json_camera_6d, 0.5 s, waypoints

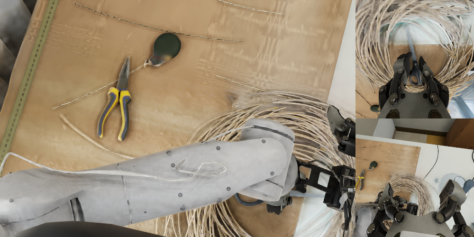R 285 -12 853, 7 -65 76, 100 7 -2, 121. L 191 131 1027, 31 30 90, -28 94 -21, 17. Camera 1060, 0 -22 -97
{"right": {"position": [0.285, -0.012, 0.853], "rotation": [0.041, -0.755, -0.655, 0.997, 0.074, -0.023], "gripper": 0.121}, "left": {"position": [0.191, 0.131, 1.027], "rotation": [0.907, 0.187, -0.378, -0.281, 0.936, -0.211], "gripper": 0.017}}

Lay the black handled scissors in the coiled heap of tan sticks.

{"right": {"position": [0.285, -0.012, 0.853], "rotation": [0.041, -0.755, -0.655, 0.997, 0.074, -0.023], "gripper": 0.121}, "left": {"position": [0.191, 0.133, 1.040], "rotation": [0.907, 0.187, -0.376, -0.281, 0.936, -0.211], "gripper": 0.002}}
